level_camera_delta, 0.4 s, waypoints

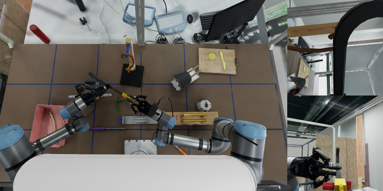R -91 1058 232, -86 -14 50, 50 0 86, 26. L -230 1041 308, 82 3 57, 7 -100 -5, 14. Camera 1460, 0 97 23, 100 0 0

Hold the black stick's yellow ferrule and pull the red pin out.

R495499503500500500474 L500500500500500500486
